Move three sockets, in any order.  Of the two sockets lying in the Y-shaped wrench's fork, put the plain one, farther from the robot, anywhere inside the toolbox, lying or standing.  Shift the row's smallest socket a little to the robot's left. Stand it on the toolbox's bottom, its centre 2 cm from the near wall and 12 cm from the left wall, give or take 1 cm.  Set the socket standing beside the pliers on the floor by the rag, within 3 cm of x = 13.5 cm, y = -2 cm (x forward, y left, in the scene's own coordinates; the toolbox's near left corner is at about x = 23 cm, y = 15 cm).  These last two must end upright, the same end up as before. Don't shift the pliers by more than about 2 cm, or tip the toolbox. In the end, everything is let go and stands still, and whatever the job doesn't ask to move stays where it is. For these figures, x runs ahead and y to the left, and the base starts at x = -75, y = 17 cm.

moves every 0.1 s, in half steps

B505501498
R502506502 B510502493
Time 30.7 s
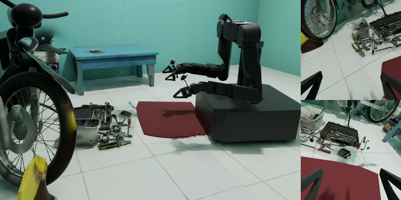C519 R527631761407536493482471594099e644627790 L539632640407535489501532595099e659626631

R502506502 B514503489
R502504502 B518505488
B520505486
B521506486
B521506486
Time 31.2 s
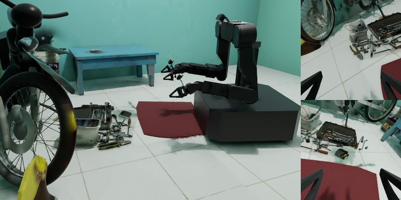C519 R523631764407536496485471594099e641627789 L532632643407535492504532595099e652626630

B521506486
B521506486
B521505486
B521505486
B521505486
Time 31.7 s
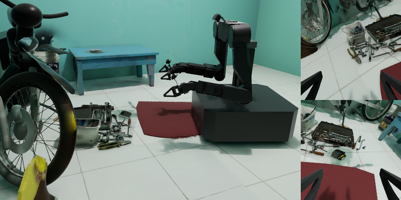C519 R519631767407536499488471595099e638627788 L523632646407535495507532595099e643626629

B520505486
B520506486
B520506486
B520506486
B521506486
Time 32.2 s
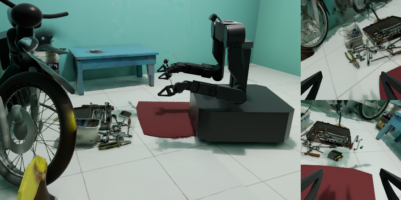C519 R515631770407536503491471595099e634627788 L515632649406535498510532594099e634626628

B521506486
B521506486
B521506486
B521505486
B520505486
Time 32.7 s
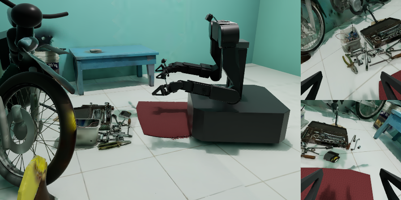C519 R511631774407536506495471595099e631627787 L506632653406535502514532594099e624626627

B520505486
B520506486
B520506486
B521506486
B521506486
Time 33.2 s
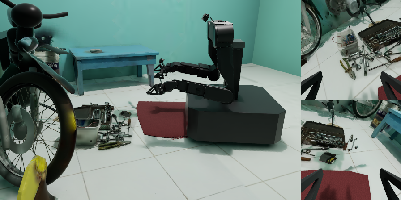C519 R507631778407536509498471596099e627627787 L498632657407535505517532593099e615626627

B521506486
B521506486
B520506486
B520506486
B520505486
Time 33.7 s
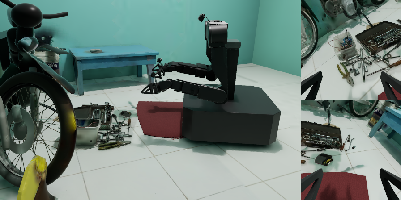C519 R503631782408536512501471596099e624627786 L490632661407535508520532593099e606626628

B520505486
B520505486
B521506486
B521506486
B521506486
